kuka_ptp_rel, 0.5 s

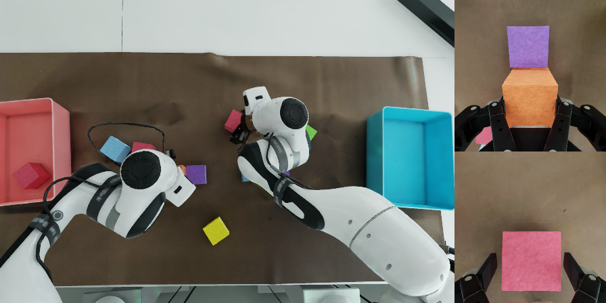R joints 12 37 15 -93 4 147 -42, 670 -45 44, 16 30 -94, 89 -46 0, 87. L joints -10 5 -21 -125 4 131 57, 487 158 104, 0 0 -100, -100 -4 0, 61. Camera 461 16 899, 13 -3 -99, 0 -100 3

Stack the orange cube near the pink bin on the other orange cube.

R: PTP_REL {A1 -0.11, A2 -0.04, A3 0.13, A4 -0.14, A5 -0.16, A6 0.07, A7 -0.14}
R: GRIP(47.3)
L: PTP_REL {A1 -0.05, A2 -0.19, A3 -0.03, A4 0.15, A5 0.54, A6 -0.36, A7 -0.44}
L: GRIP(87.6)
